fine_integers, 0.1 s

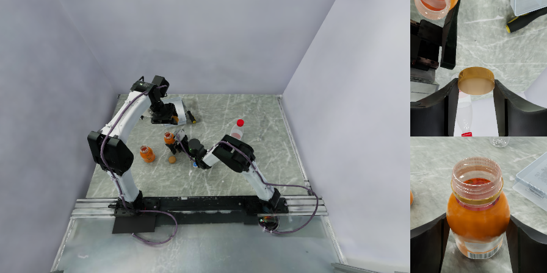R 344 171 54, 57 82 -3, 82 -57 11, 62. L 373 135 203, 20 -12 -97, 98 2 20, 39. Camera -124 8 855, 52 -3 -85, -2 -100 2
34358,17128,5422,-16486,-9799,-16961,6202,37339,13513,20313,20538,20620,904,3860

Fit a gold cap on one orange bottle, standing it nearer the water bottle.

37223,13851,9026,-16938,-8427,-19602,4580,37672,13379,19727,20601,20647,894,2283
